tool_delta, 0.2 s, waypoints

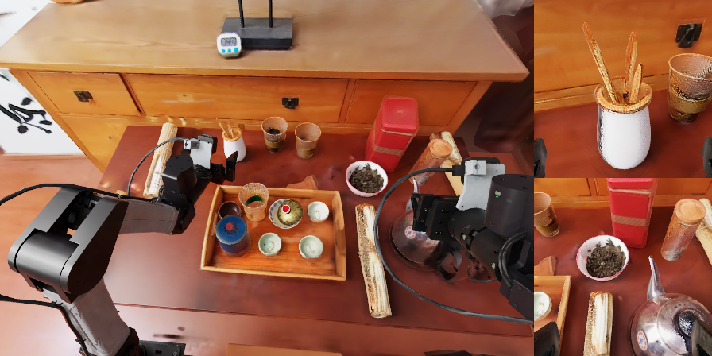R 298 447 249, 5 59 81, 100 0 -7, 79. L -152 591 492, 31 20 93, 95 0 -32, 97. Camera 698, -2 83 56, 100 3 0

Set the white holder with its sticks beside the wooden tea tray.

R500500501500500499501 L496498506500499500501
